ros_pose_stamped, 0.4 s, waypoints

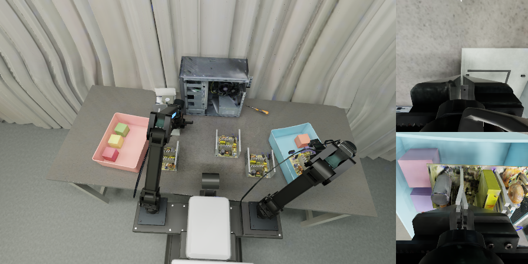R 262 -528 142, 31 10 -94, -30 95 0, 3. L 497 182 52, 20 -2 -98, 2 100 -1, 2. Camera -188 37 1146, 51 2 -86, 4 -100 0
right_pose: {position: {x: 0.2625, y: -0.5276, z: 0.1416}, orientation: {x: -0.149, y: 0.974, z: 0.027, w: 0.165}}
right_gripper: {position: 0.0034}
left_pose: {position: {x: 0.4966, y: 0.1816, z: 0.0517}, orientation: {x: 0.008, y: 0.995, z: -0.007, w: 0.101}}
left_gripper: {position: 0.0024}

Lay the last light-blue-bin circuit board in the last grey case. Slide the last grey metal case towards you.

right_pose: {position: {x: 0.2627, y: -0.5279, z: 0.1422}, orientation: {x: -0.149, y: 0.974, z: 0.027, w: 0.168}}
right_gripper: {position: 0.0000}
left_pose: {position: {x: 0.4621, y: 0.0273, z: 0.0543}, orientation: {x: 0.013, y: 0.995, z: -0.010, w: 0.093}}
left_gripper: {position: 0.0000}
